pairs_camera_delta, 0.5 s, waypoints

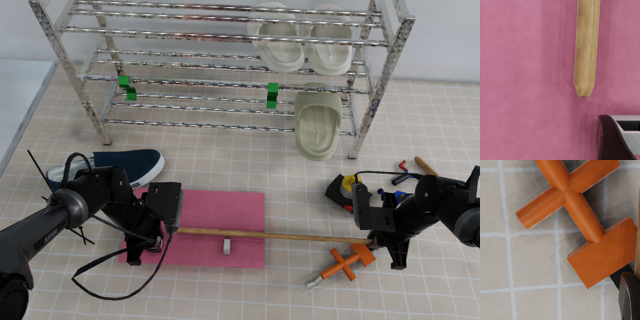R 274 165 749, -16 49 85, 6 -86 51, 10. L -172 169 755, 20 59 78, -5 80 -60, 22. Camera 764, 0 -58 -81

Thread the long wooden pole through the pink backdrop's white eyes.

R: position x=+52 y=+34 z=-28 rotation rx=+0.5 ry=+1.6 rz=+2.6 grip=-10 | L: position x=-49 y=+4 z=-11 rotation rx=+1.0 ry=+1.1 rz=+0.5 grip=-22
